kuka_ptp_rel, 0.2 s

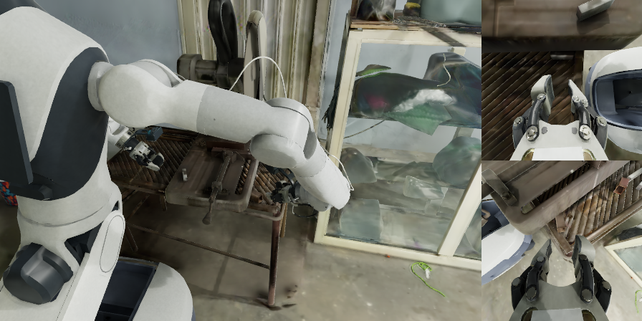R joints -100 -7 45 -61 -63 -39 -53, 288 -487 75, 53 66 -54, 78 -62 0, 39. L joints 37 -66 9 -71 46 -26 -3, 376 -37 59, 2 -75 -66, -100 -2 0, 27. Camera -541 -567 749, 81 18 -55, 22 -98 -1

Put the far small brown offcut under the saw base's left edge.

R: GRIP(40.1)
L: PTP_REL {A1 -1.03, A2 2.77, A3 -0.30, A4 -3.10, A5 -0.66, A6 -0.42, A7 -0.86}
L: GRIP(26.0)
